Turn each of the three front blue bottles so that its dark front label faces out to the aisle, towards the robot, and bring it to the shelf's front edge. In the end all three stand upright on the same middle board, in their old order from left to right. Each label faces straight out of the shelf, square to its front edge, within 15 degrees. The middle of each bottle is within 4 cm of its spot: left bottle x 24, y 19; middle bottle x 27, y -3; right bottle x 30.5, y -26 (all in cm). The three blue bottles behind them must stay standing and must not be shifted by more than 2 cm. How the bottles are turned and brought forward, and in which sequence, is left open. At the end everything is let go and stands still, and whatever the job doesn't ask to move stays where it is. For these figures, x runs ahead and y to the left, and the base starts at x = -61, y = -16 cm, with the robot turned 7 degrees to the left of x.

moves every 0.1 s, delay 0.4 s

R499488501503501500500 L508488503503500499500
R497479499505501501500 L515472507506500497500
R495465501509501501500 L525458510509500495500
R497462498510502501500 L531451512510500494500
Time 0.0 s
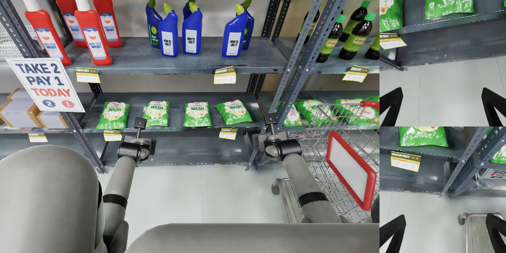C545 R585655386513564576598479502089e575604268 L448660384491568572598518496089e456604268

R498461497510502502495 L534449511511500493494
R497460497510501502495e489508486 L532449510511500492494e523506498
R497459498510500502495e488507488 L532450510510499492494e527505501
R494460498511499503500 L532450510510499492500
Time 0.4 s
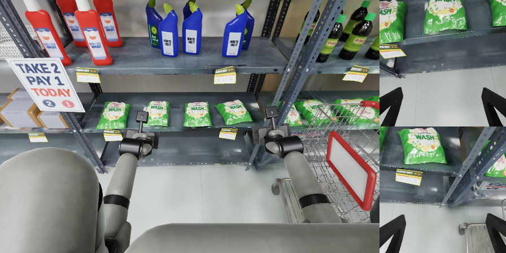C545 R583643388513555582598479499089e575605266 L454649386493562578599514498089e458605266

R495459499511498503500 L531448511510499492500
R496458499511498503500 L531448511510499491500
R494457500511497503495 L532448511510499491495e533498509
R494457501511496503495 L532445511511498491495e538496511
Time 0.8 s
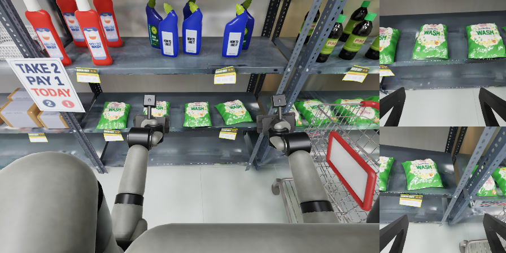C545 R581624389512542590598482495083e572607261 L468629391499551586600503500082e467607266

R495457500511496504495 L532444511511498490494
R494456500512495504500 L531448510510498490500
R494455501512494504500 L527445511511497491500
R495455501511494504500 L529441512512497490500e539486513
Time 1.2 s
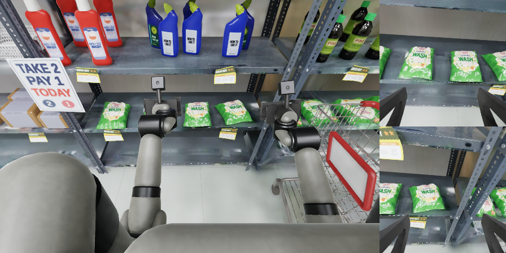C545 R579604389507525597599486496077e572608260 L482606396503536593599490501077e478606270

R495453501511493505495 L530441512512497490495e543482513
R493449502512492505495 L530443511512497489495
R494450502512492505495 L529449510510497490495
R494450501512491506500 L527449510510496491500
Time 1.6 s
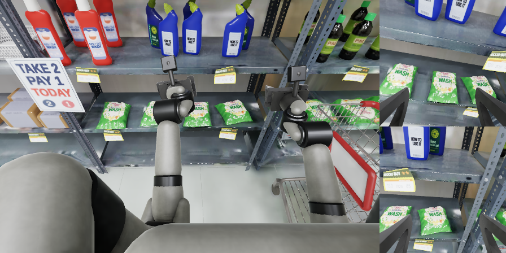C545 R577587389499510599600491502075e572607260 L494587400503524597597477503074e490603274

R496460501510492505500 L523453509509497493500
R496469500507494504500 L517462506507498494500e518484509
R498485500503497502500 L506481503504498497500e512491503
R500494500 L501492500
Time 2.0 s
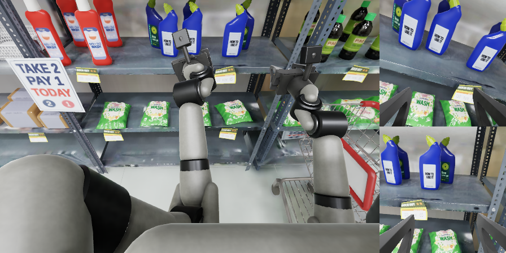C545 R574568390487493599599497513068e573606264 L507567404502509600593463502068e503596279

L498499500
hold
L499498500
hold
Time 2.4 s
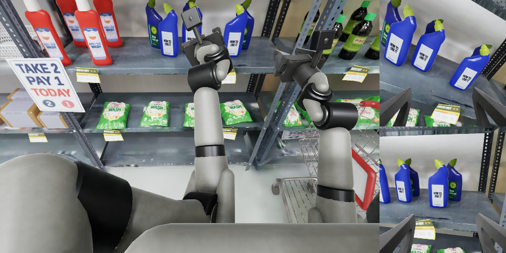C545 R573560391482487597598499518068e572605267 L512557405500503600590457501068e508591282

L499498500
L499498500
hold
B505500501
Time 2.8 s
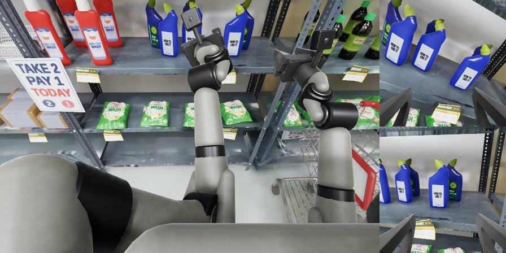C545 R573560391482487597598499518068e572605267 L512557405500503600590457501068e508591282

B510500502
B515500501
B518500501
B519500501
B519500502
B519500502
B519500501
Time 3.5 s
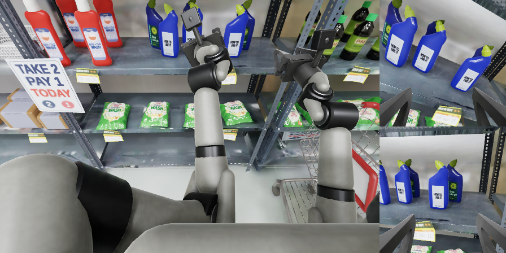C545 R573560391482486597598499518068e572605267 L511557406500503600591458501068e508591282

B519500501
B519500501
B519500501
B519500501
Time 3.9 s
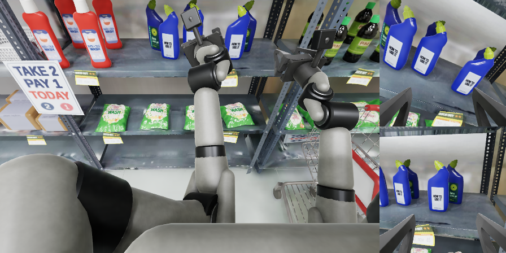C545 R576559393481486597598499519068e576604269 L514556407499503600591458502068e512590283

B519500502
B519500502
B519500501
B519500501
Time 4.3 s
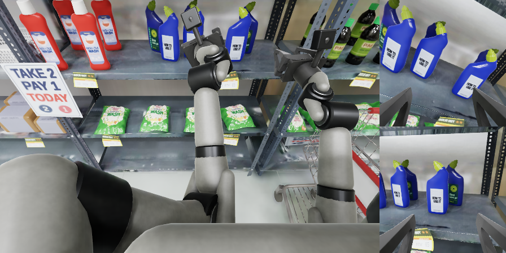C545 R576560391480486597598499520068e577606267 L514557405498503600591458503068e513592281

B519500501
B519500501
B519500501
B519500501
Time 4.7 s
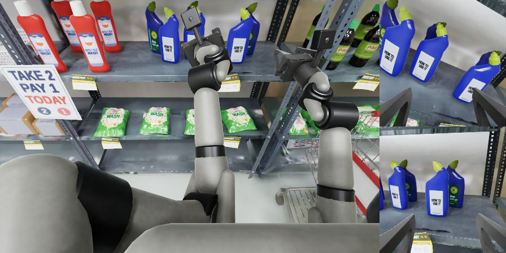C546 R573559391481486597598499519068e572604267 L511556405499503600591458502068e508590282

B519500501
B519500502
B519501502
B519501502
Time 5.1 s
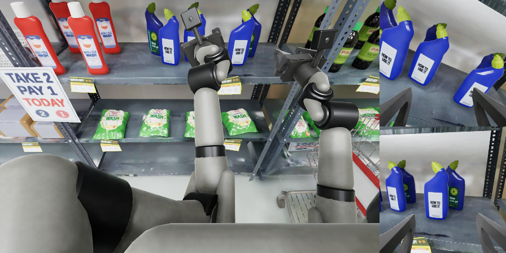C546 R572562389482486597598499519068e571608265 L510559403500503600591458502068e507594280

B519501501
B519501501
B519501501
B519501501
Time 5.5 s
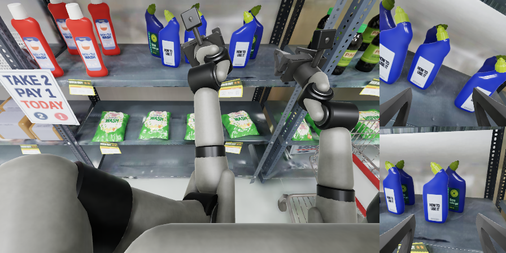C546 R571555386482486597598499518068e570601262 L510552401500503600591458501068e506587278

B519501501
B519500501
B519500501
B519501502
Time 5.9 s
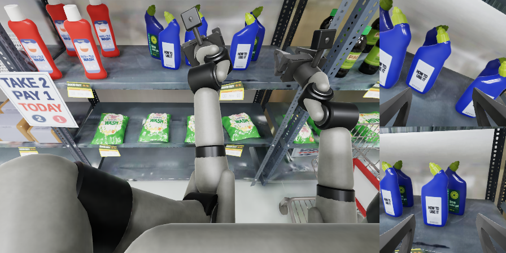C545 R572560392481486597598499519068e572606268 L510557406499503600591458502068e508592283

B519501502
B519501501
B519501501
B519501501
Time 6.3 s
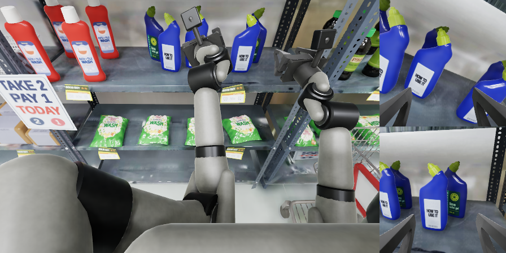C546 R577565388482486597598499518068e576610264 L516562403500503600591458501068e512596279

B519501501
B519501502
B519501501
B519500501
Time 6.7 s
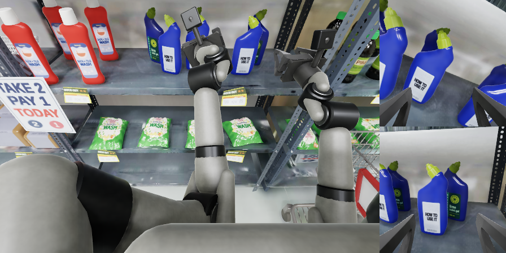C546 R573559389482486597598499518068e572604266 L511556404500503600591458501068e508590281

B519500501
B519501502
B519501502
B519501501
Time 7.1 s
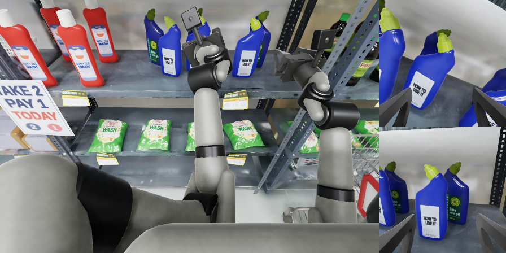C545 R572558390482486597598499518068e571604266 L511555405500503600591458501068e507590282

B519501501
B519501501
B519501501
B519501501
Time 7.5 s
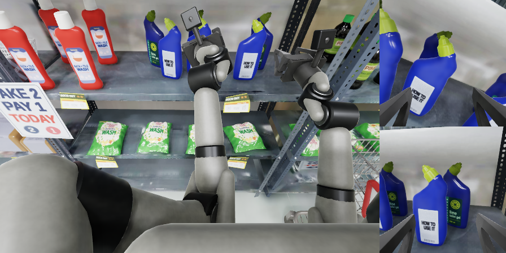C546 R574560391481486597598499519068e574605267 L512557406499503600591458502068e509591282

B519501501
B514500501
B509500501
hold
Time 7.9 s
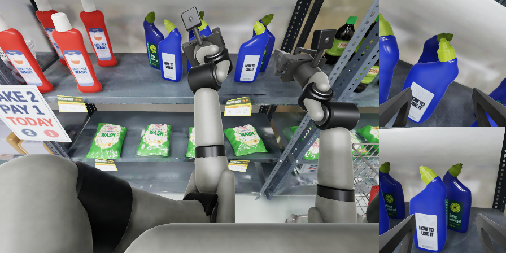C546 R569560390481486597598499519068e569605266 L507557404499503600591458502068e504591281

hold
hold
hold
L501497512499500500491
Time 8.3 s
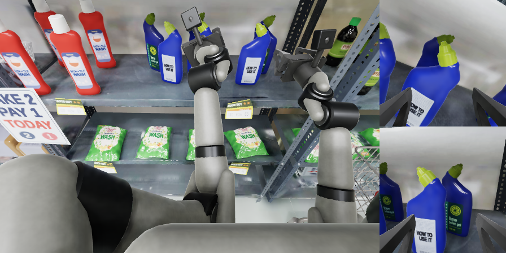C546 R568560388482486597598499518068e567606264 L506557402500503600591458501068e503591279

L502493523499501500491
L503487532500501500495
L504481532
L504486520
L503491516e493487515
L502496518e490488516
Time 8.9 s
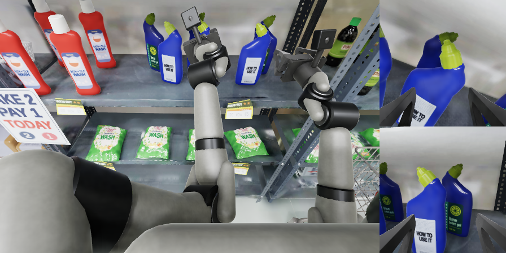C546 R568560388482486597598499518068e567606264 L506558409500505600591459502059e503588283

L501500518
L501499514
L502499511
L503498506e492496507
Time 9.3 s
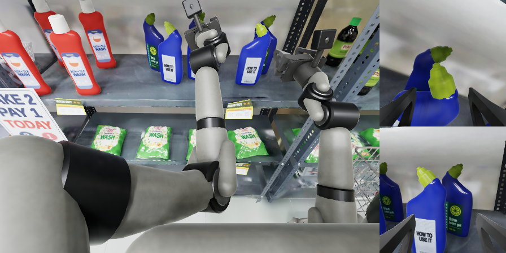C546 R568560388482486597598499518068e567606264 L507555418501504600591458501059e503581290

L504496502500501499460e493498504
L500497500500500500460
L501500500499500500460
L500501500499500500464
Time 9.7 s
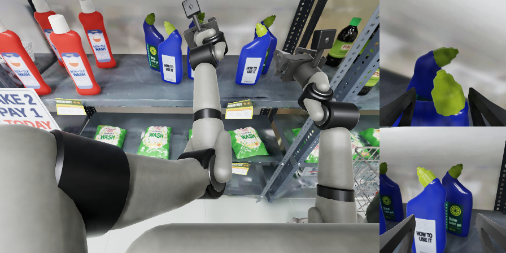C546 R568560388482486597598499518068e567606264 L506556423500504600591459502059e501578294

L500501500499500500464
L500501500499500500464
L500492499
L500484499
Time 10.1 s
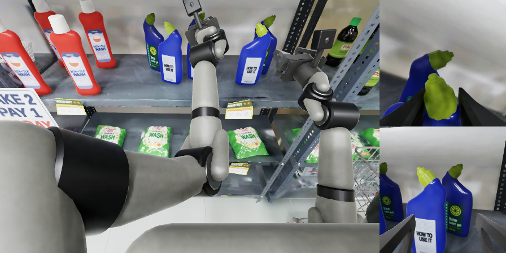C546 R568560388482486597598499518068e567606264 L507555423501503600591458501036e499577295

L500487500
L499489500
L501489500
L501489500
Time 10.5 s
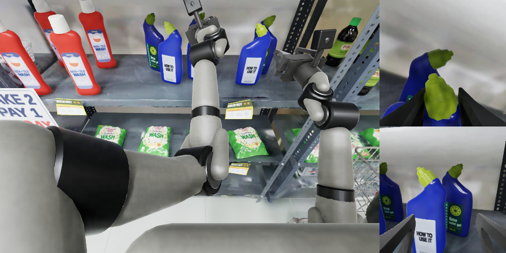C546 R568560388482486597598499518068e567606264 L507555423501505600591459501036e499577295

L501489500
L501489500
L501490499
L501490499
L502491499
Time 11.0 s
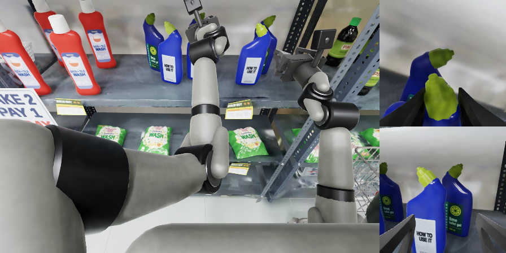C546 R568560388482486597598499518068e567606264 L507555423501507600591459502036e499576295

L503493500
L502495500
L501497500
hold
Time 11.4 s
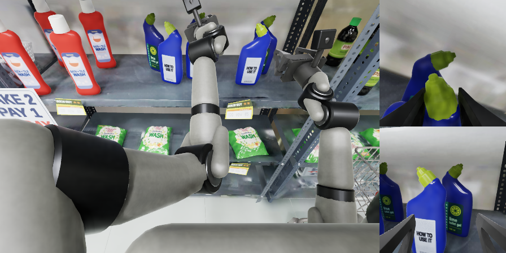C546 R568560388482486597598499518068e567606264 L506554423500507600591459503036e500576295

hold
hold
L501499497
L501500494
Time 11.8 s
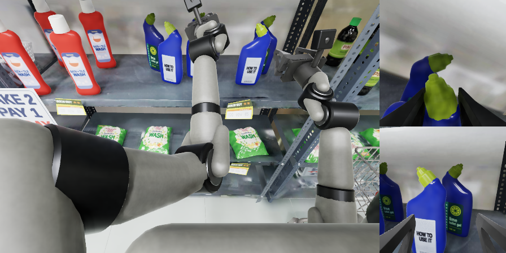C546 R568560388482486597598499518068e567606264 L507553423500506600591459502036e500576295

L502503490500506501490
L501509487498511501490
L501512485498516501490
L503513483498518501490
L507508481499519501490
L509506479499519500490e474515496
